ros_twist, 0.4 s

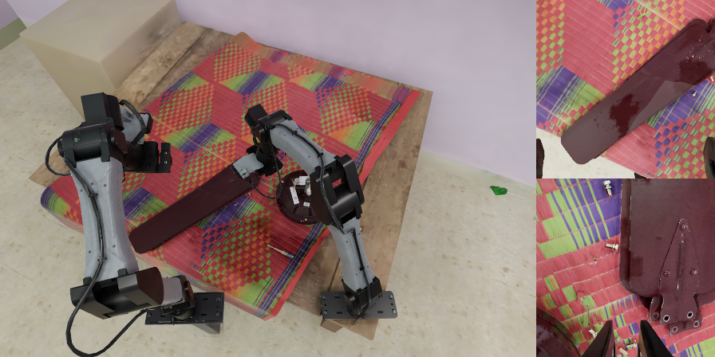R 382 31 110, 3 25 -97, 79 59 18, 17. L 281 286 325, 48 1 -88, -1 -100 -1, 98. Camera -149 -10 923, 53 1 -85, -1 -100 -2

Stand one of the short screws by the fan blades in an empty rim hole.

right_twist: {linear: {x: -0.056, y: 0.092, z: -0.073}, angular: {x: -0.37, y: -0.07, z: 0.28}}
right_gripper: {position: 0.017}
left_twist: {linear: {x: 0.000, y: 0.000, z: 0.000}, angular: {x: 0.00, y: 0.00, z: 0.00}}
left_gripper: {position: 0.098}
